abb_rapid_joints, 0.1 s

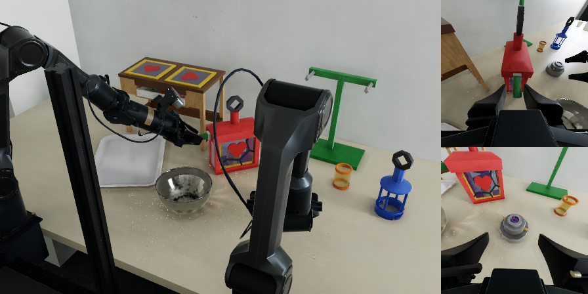R joints 1 103 -14 -29 -54 5, 319 -232 50, 77 34 -55, 40 -92 -1, 98. L joints -25 106 -50 45 -25 -33, 391 38 115, 59 -61 -53, -70 -71 3, 34. Camera -442 -448 706, 75 37 -54, 44 -90 0
T_ROB_R: MoveAbsJ [0.6,102.9,-13.7,-29.1,-53.6,4.6], vmax, fine, tool0;
T_ROB_R: g_MoveTo 98.4;
T_ROB_L: MoveAbsJ [-25.4,105.7,-49.5,44.8,-24.9,-33.0], vmax, fine, tool0;
T_ROB_L: g_MoveTo 34.1;

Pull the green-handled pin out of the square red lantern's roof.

T_ROB_R: g_MoveTo 99.4;
T_ROB_L: MoveAbsJ [-25.6,106.4,-50.4,44.7,-26.0,-32.6], vmax, fine, tool0;
T_ROB_L: g_MoveTo 35.8;
